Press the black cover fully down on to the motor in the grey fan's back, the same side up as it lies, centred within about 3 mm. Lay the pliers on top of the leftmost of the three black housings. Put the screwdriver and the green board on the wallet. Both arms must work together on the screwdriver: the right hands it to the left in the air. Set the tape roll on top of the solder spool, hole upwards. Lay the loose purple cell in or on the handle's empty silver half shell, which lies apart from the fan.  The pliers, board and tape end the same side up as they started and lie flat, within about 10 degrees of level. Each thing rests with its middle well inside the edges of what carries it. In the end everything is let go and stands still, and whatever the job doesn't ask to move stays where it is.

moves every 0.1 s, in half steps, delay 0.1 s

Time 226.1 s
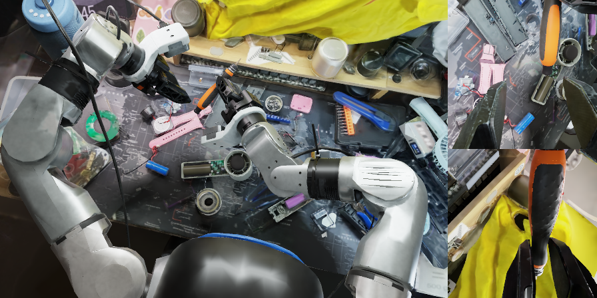C574 R498640321460534585439421503013e553606264 L483640313560580490541459419044e444595277

L510488498498500492500
L506492499
L506494499
L506494499
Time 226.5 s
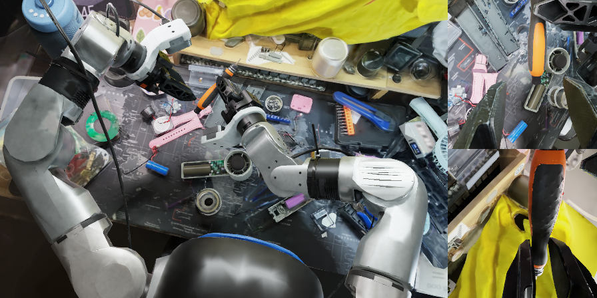C574 R498640321460534585439421503013e553606264 L485638313563577489539456419044e444595277

L506496499
L504496499
hold
hold
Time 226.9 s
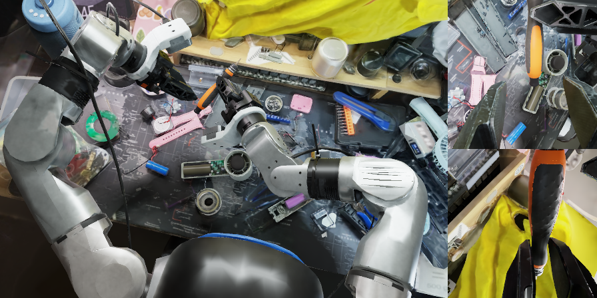C574 R498640321460534585439421503013e553606264 L485637312564576489539455420044e444596277

hold
L510508500e502504502
L532528497500498502500e510514508
L550548493e515524511
L547544490496498501500e515524511
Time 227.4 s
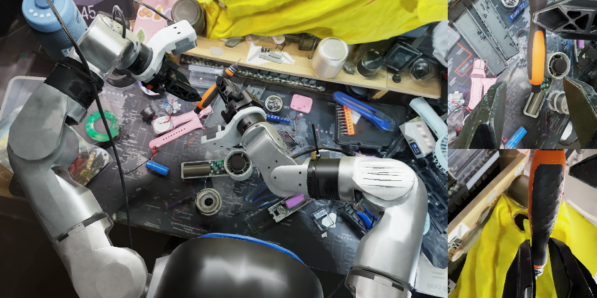C574 R498640321460534585439421503013e553606264 L488640312564576489540456420044e445597278

L525522495e508514507
L508506498
hold
hold
